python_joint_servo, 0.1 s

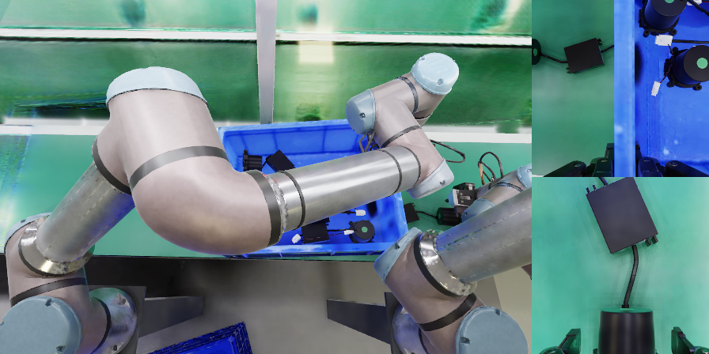R joints 36 -64 148 -173 -89 42, 297 -554 40, 0 1 -100, 100 -10 -1, 88. L joints 24 -39 61 -116 -92 -67, 444 -325 178, 0 -9 -100, -3 100 -9, 19. Camera 74 -4 901, 37 1 -93, 2 -100 0
right.servo_j([0.623, -1.125, 2.587, -3.025, -1.562, 0.732])
right.gripper.move(0.088)
left.servo_j([0.419, -0.682, 1.060, -2.025, -1.614, -1.176])
left.gripper.move(0.019)

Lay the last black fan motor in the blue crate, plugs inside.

right.servo_j([0.626, -1.037, 2.587, -3.112, -1.561, 0.735])
left.servo_j([0.429, -0.747, 1.132, -2.084, -1.629, -1.168])
left.gripper.move(0.000)
